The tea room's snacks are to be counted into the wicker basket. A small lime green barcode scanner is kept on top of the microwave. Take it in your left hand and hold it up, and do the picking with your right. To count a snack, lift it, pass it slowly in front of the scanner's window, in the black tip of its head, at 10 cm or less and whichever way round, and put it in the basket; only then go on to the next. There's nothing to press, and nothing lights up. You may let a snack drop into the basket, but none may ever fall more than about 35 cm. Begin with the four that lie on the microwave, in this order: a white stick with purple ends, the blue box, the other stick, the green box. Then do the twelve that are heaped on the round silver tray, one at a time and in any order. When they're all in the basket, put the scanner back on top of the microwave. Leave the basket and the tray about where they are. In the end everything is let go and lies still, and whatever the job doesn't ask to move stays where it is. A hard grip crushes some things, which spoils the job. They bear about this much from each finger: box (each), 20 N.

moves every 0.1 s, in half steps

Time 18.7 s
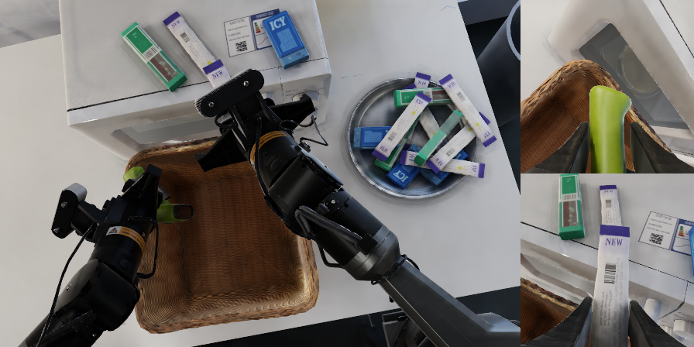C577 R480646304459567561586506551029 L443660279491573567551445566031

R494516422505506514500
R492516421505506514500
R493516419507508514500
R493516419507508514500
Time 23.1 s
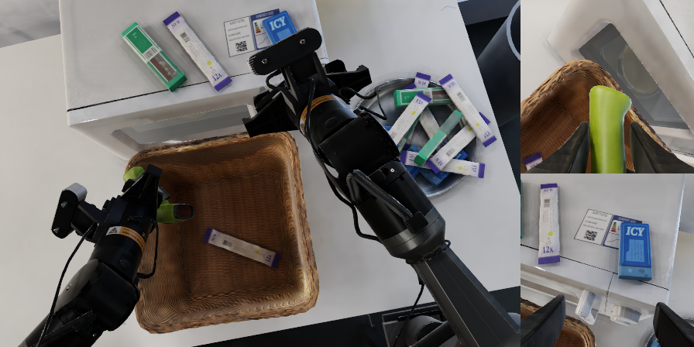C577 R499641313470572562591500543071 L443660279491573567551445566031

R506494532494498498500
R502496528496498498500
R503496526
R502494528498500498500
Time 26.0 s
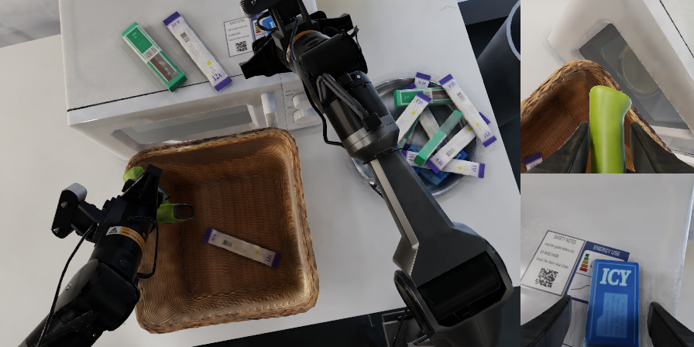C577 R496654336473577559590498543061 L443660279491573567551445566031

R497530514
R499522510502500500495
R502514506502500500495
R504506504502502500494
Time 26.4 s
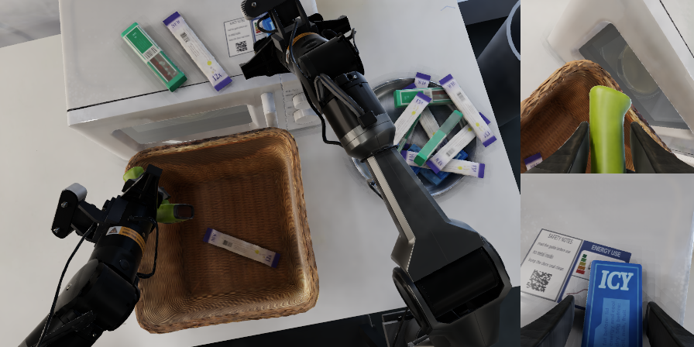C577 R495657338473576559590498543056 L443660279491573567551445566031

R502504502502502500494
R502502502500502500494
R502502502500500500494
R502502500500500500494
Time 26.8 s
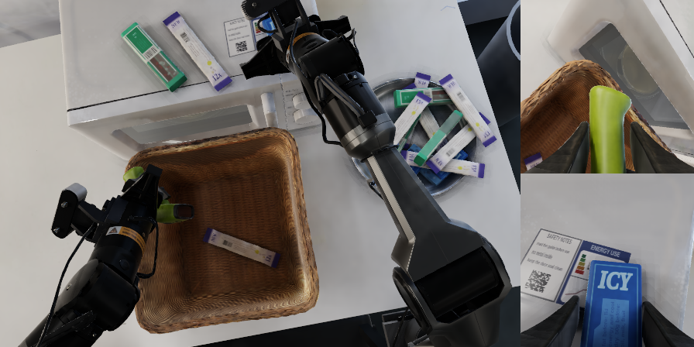C577 R496657338473576559590498543048 L443660279491573567551445566031

R502502500500500500494
R500502500500500500494
hold
hold
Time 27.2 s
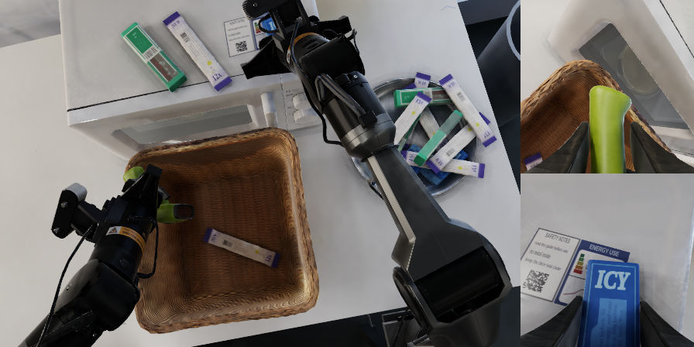C577 R496658338473576559590498543043 L443660279491573567551445566031

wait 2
R500484500500500500495
R500470498500500500507
R505454488
R509444476
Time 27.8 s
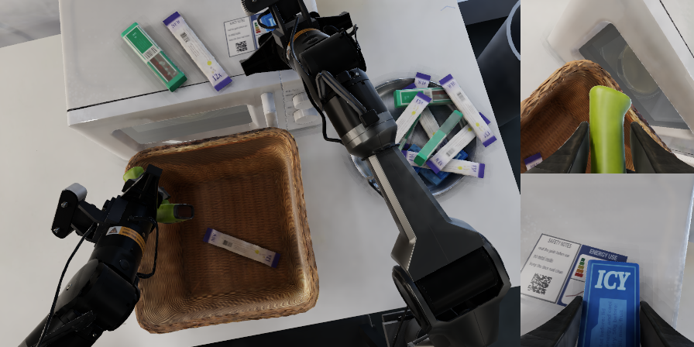C577 R496655338473576559590498543043 L443660279491573567551445566031

R521432453
R530414434
R521428445
R512458465
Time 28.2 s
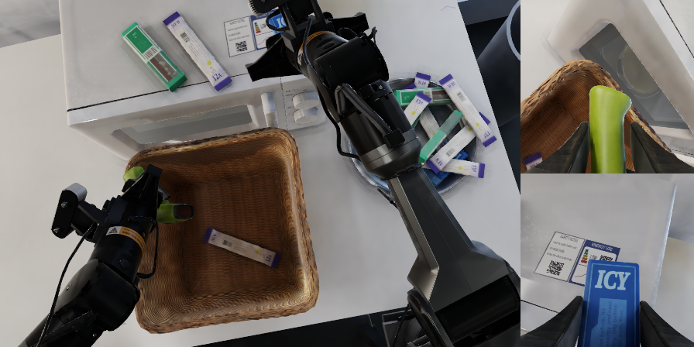C577 R500644331473575560591498542043 L443660279491573567551445566031

R503486482
R499498488
R499496490
R499496490
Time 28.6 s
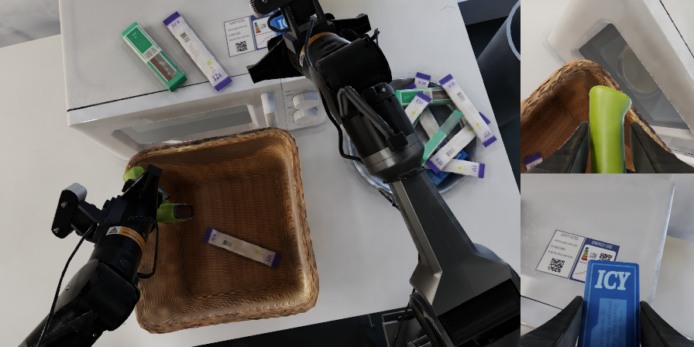C577 R500644330474576560591498542043 L443660279491573567551445566031

R498496492
R498494494
R500494496
R500496498
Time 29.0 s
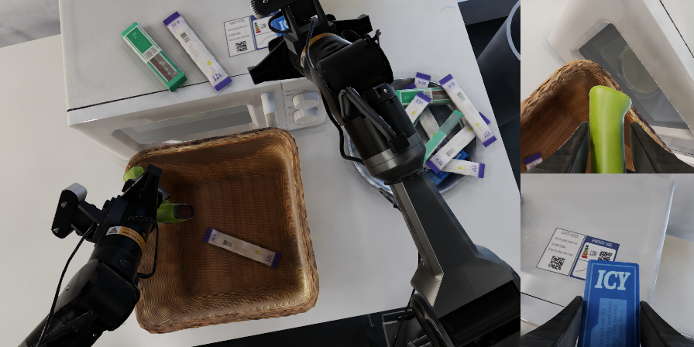C577 R501643329474576559591498542043 L443660279491573567551445566031

hold
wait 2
R485502473500504506500
R473506446499506510500
R464508434501508516500
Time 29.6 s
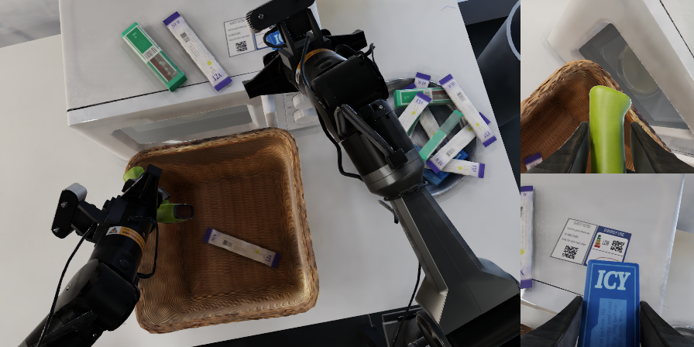C577 R498644323472577558591501542043 L443660279491573567551445566031

R462504436503508518500
R462504436503510518500
R463504440503510518500
R463504438503510518500
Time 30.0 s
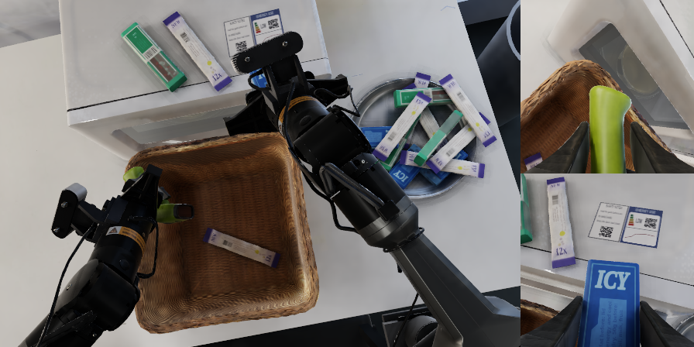C577 R491646310468574559592510538043 L443660279491573567551445566031

R462504436503510518500
R463504438503510518500
R464504436503510518500
R462504436503510518500
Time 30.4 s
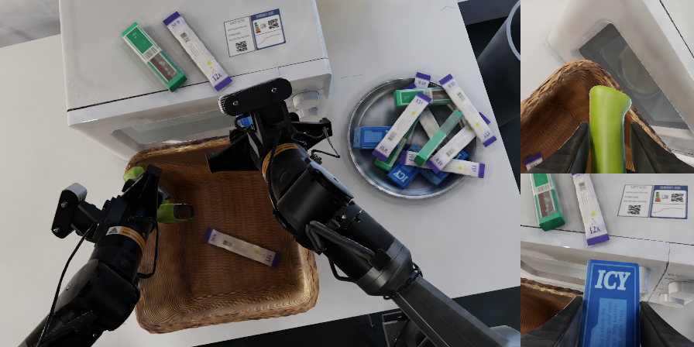C577 R486647300465572560592517534043 L443660279491573567551445566031

R463504438503510518500
R462502436503508518500
R462502434503510520500
R464502436503508520500
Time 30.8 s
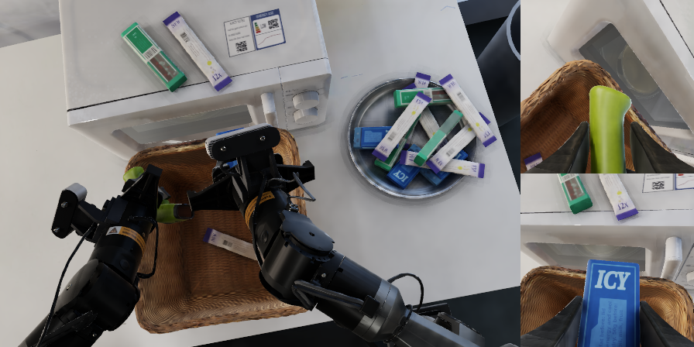C577 R479649285461568562592527529043 L443660279491573567551445566031

R467500438503510520500
R471498438503508520500
R481496451503508514500
R490496465502506508500
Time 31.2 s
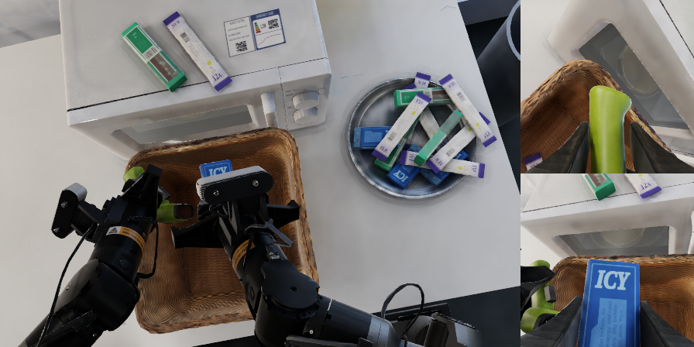C577 R474648275456564563590536527043 L443660279491573567551445566031

R499500476
R505502478
R505502478
R503502478
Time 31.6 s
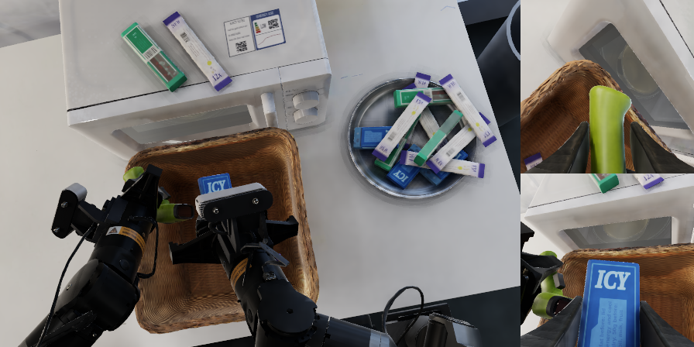C577 R474648270455563563589537525043 L443660279491573567551445566031

R503500478
R505500478
R509508476
R512518473
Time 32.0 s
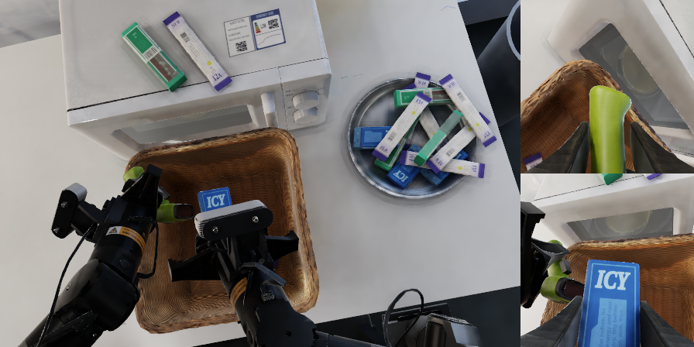C577 R474649265455563563589537526043 L443660279491573567551445566031

R521538477
R529554484
R522540493504502500516
R508518498504500502516
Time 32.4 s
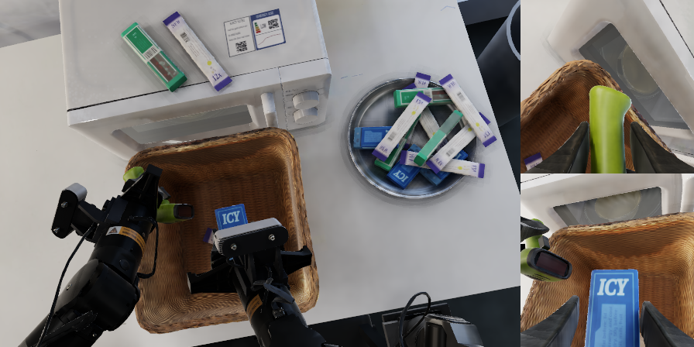C577 R479656262457564564590536524054 L443660279491573567551445566031

R498500502504500502509
R496498504
R496500504
R496500504
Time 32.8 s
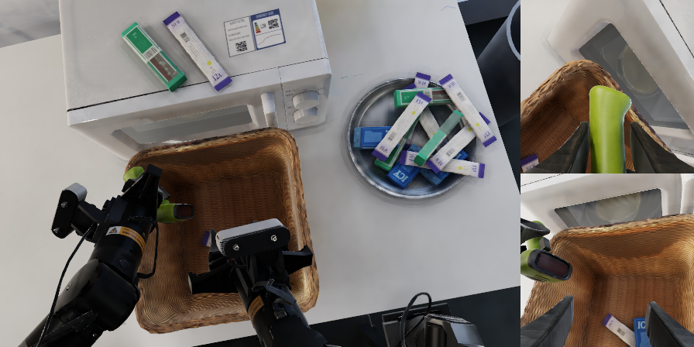C577 R479655262457563564590537524058 L443660279491573567551445566031

R498488530504494494500
R501476556505488488500
R502466572507484484500
R498466576507482484500
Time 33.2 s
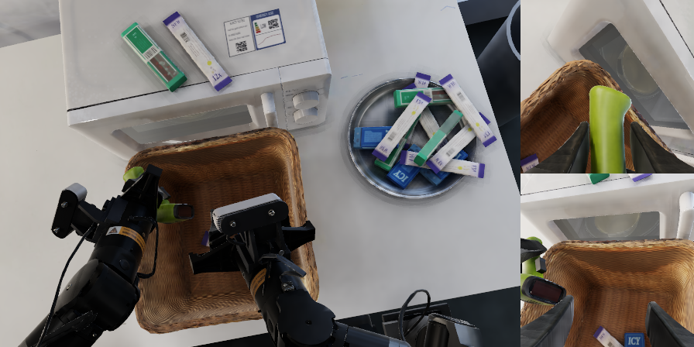C577 R480651270456563564590531531058 L443660279491573567551445566031

R494472578505482484500
R491476580505482484500
R487478581505482482500
R483480583505482482500
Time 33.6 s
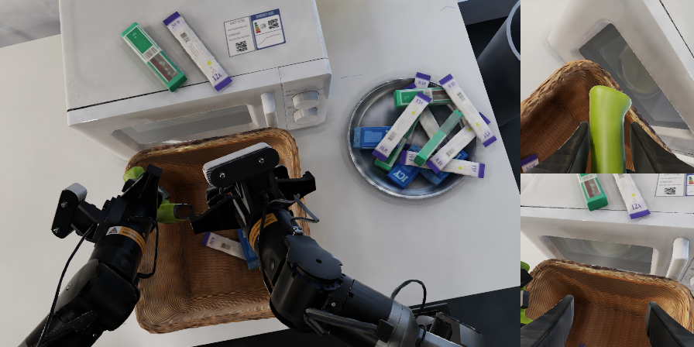C577 R480646284457565563589521539058 L443660279491573567551445566031

R481482581503482484500
R479486583503482484500
R475488585505480484500
R475490583505482484500
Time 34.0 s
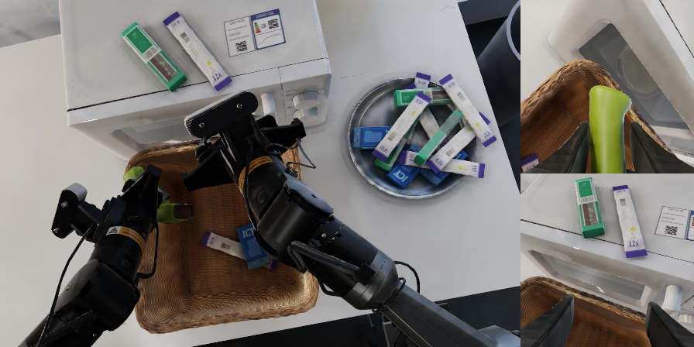C577 R476643298457566561587512549058 L443660279491573567551445566031

R477494583503482484500
R480498577501484486500
R482500567501486486500
R485502555501490488500
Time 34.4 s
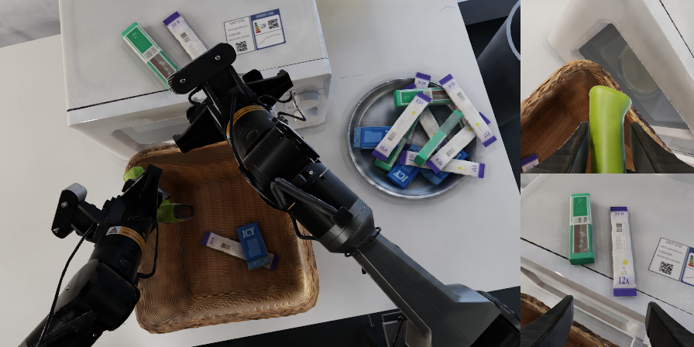C577 R473641310457568559583503556058 L443660279491573567551445566031

R490502533498494494500
R492502528498494496500
R493502526498494496500
R492502528498494496500
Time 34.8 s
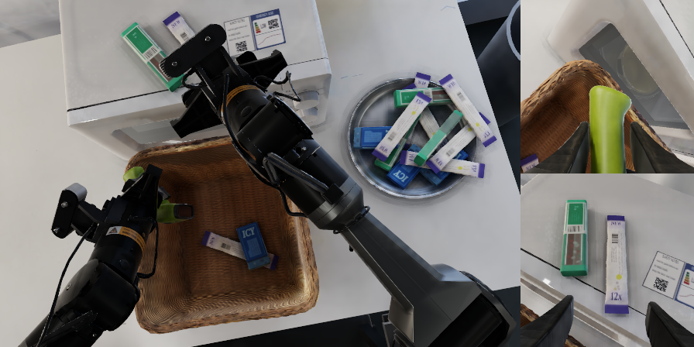C577 R472641315457569559581500558058 L443660279491573567551445566031

R493504524498496496500
R495504522
R495504520498496498500
R495504520
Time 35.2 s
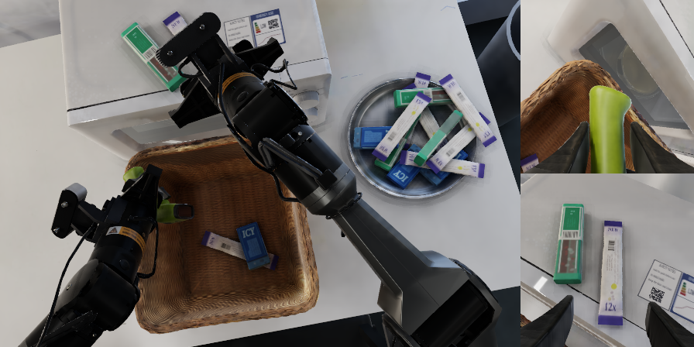C577 R471641318458569559580498560058 L443660279491573567551445566031

R495502520498496496500
R495504514
R498504506
R498506504
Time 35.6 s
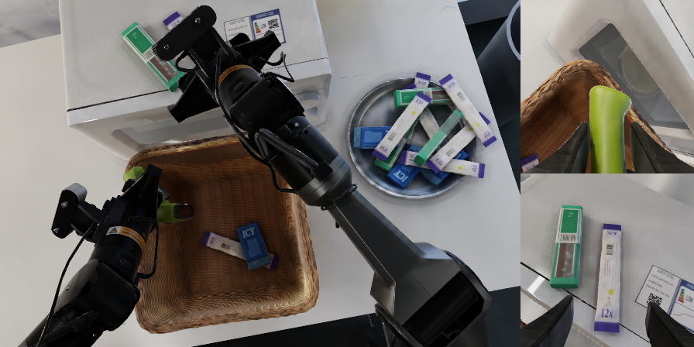C577 R470641320458570558579496561058 L443660279491573567551445566031

R498504502
R498504502
R500504502
R500504502
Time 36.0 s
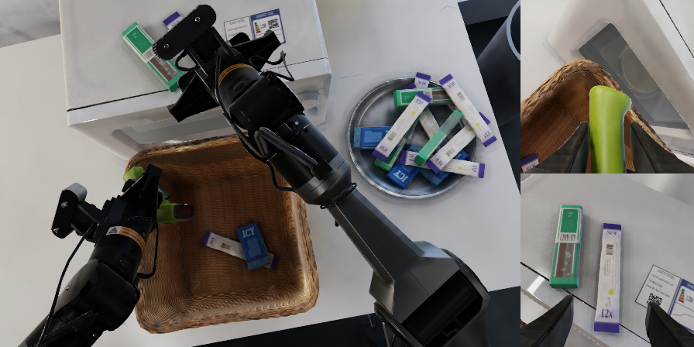C577 R470641320458570558579496561058 L443660279491573567551445566031

hold
hold
hold
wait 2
R485516521500500502495
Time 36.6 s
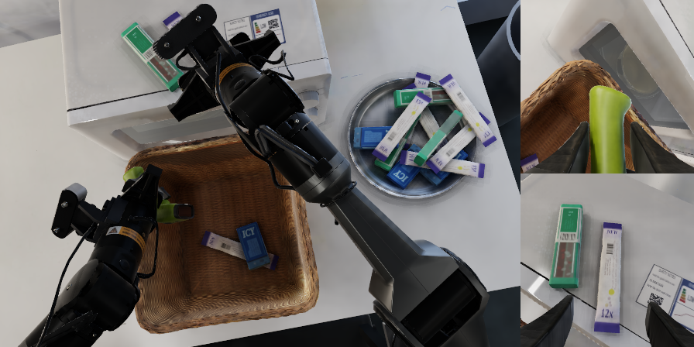C577 R470641321458570557579497561057 L443660279491573567551445566031

R470532540498500502495
R465540548498500502494
R463548552500500500494
R463550552500498500494
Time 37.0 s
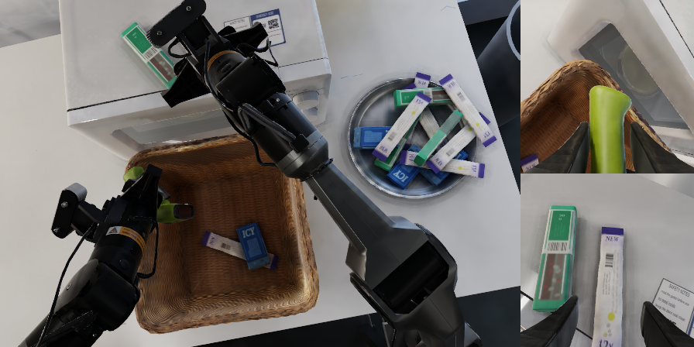C577 R466648327458572556579498561050 L443660279491573567551445566031

R465542544502498502495
R474538533
R481534523
R485524517
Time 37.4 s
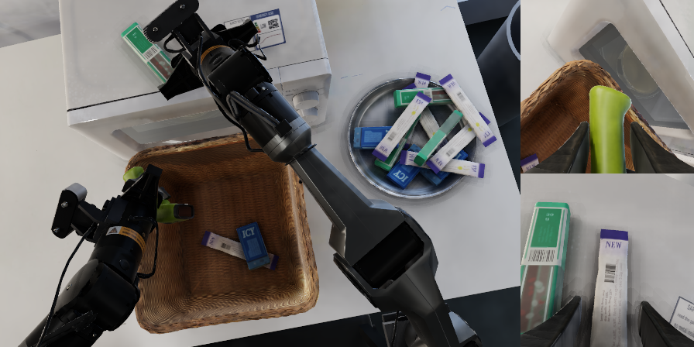C577 R461656333458572555579498562046 L443660279491573567551445566031

R487526513
R491520510502500502495
R496512506502500502495
R498510502500500500494
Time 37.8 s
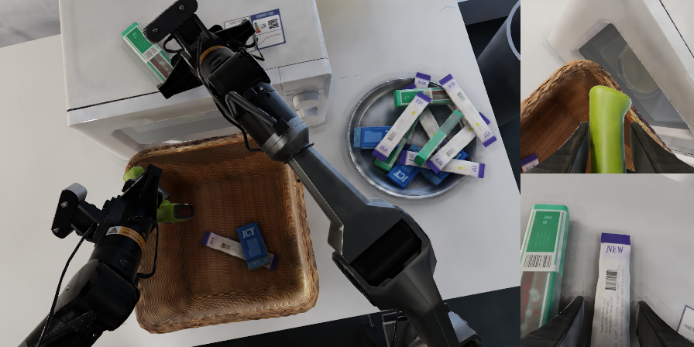C577 R460658335457570557578498562041 L443660279491573567551445566031

R500510502500500500494
R500510500498502498494
R500512500498502498494
R500510500498502500494
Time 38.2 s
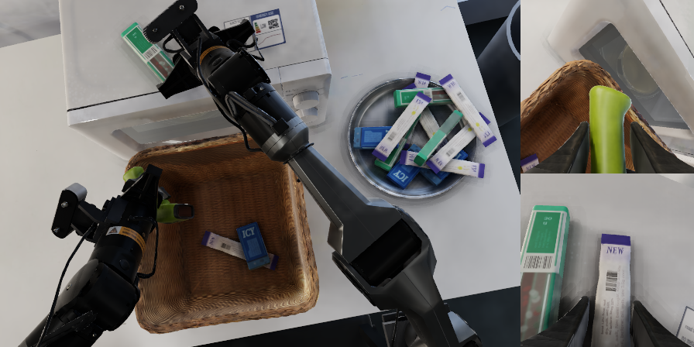C577 R460658335457570557578498562034 L443660279491573567551445566031

R500510500498500498494
R500510500500500498494
R500508498
R500508498
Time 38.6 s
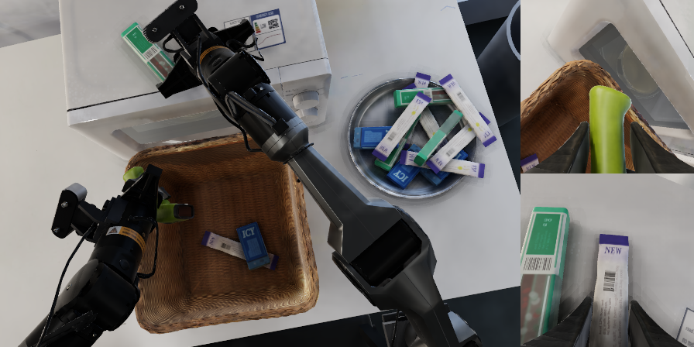C577 R459658335456569557578498562029 L443660279491573567551445566031

R502508498
R502494496498500498507
R502478496
R511462489
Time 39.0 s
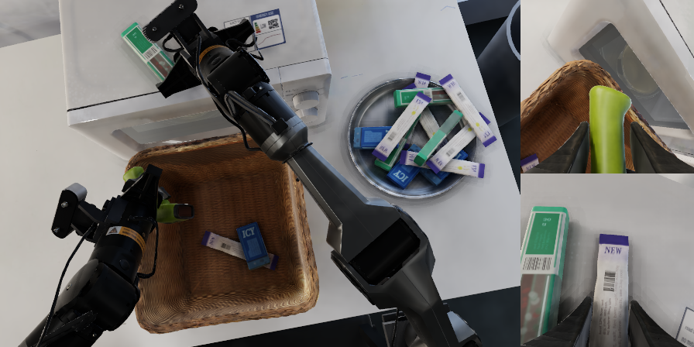C577 R459658335457570557579498562029 L443660279491573567551445566031

R517446479
R530422460
R541400444
R531408456506498506500
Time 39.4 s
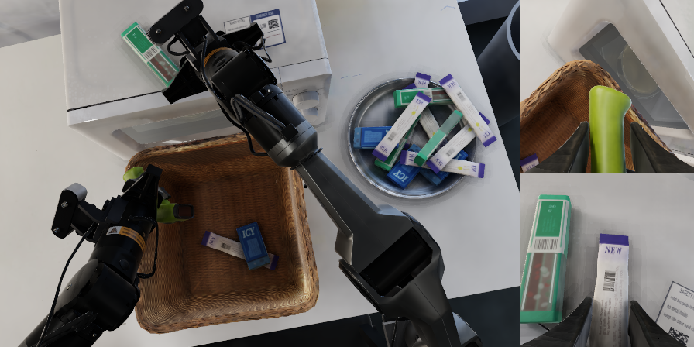C577 R464654330460574554579498561029 L443660279491573567551445566031

R515426475508498506500
R503452488508498506500
R498466492506498504500
R498464494508498506500
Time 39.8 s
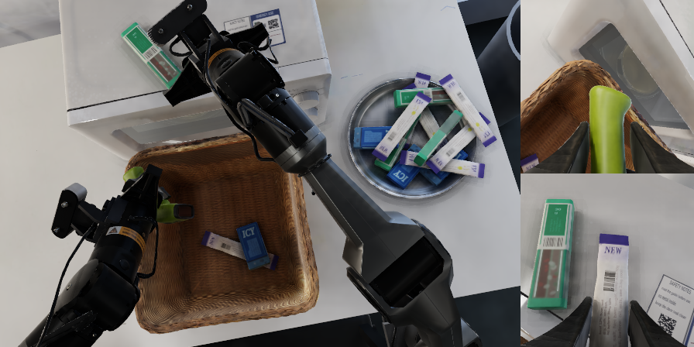C577 R466650328460574554579498561029 L443660279491573567551445566031

R498460494508498506500
R498464496508498506500
R496472498506498504500
R496482502504498504500
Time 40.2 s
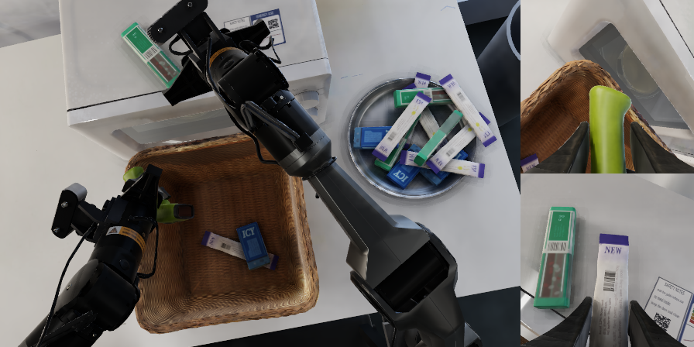C577 R467646327458572556579498561029 L443660279491573567551445566031

R496488502
R498494500
R498496500
hold
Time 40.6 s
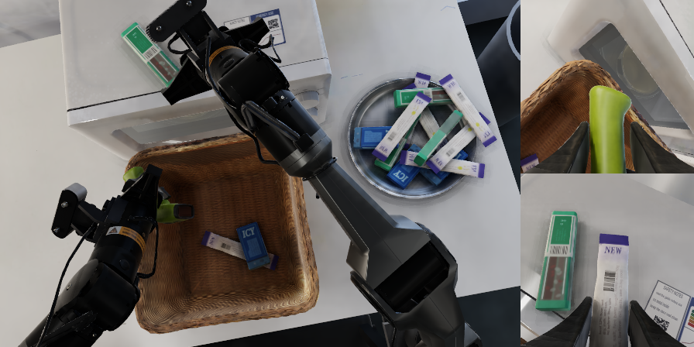C577 R466645327458571556579498562029 L443660279491573567551445566031

hold
hold
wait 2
R508504472500506506500
R515508443499512514500
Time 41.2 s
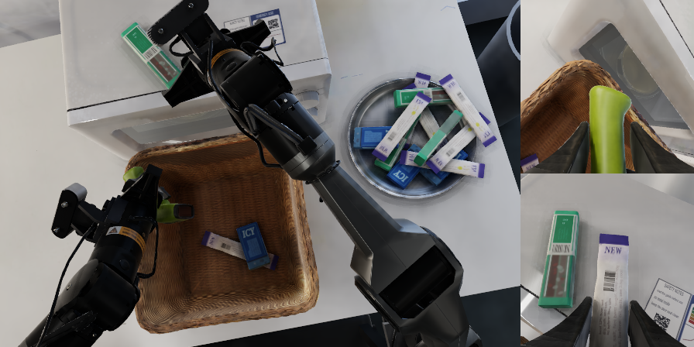C577 R467645325457570556579500561029 L443660279491573567551445566031

R520510425497516520500
R521512421499518522500
R524512423499518520500
R526514425499518520500
